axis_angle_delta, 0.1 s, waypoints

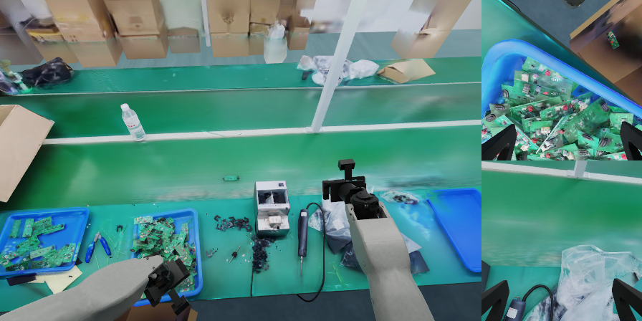R 598 -291 261, 78 -6 -63, 2 -99 13, 89. L 309 288 94, -1 0 -100, -65 76 0, 89. Base. Camera 163 63 979, 60 -2 -80, -2 -100 0

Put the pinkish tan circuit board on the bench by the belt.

left position: 0.0 0.1 -0.1; rotation: 0.02 0.60 0.80 0.4
base: 1.0 0.0 0.0
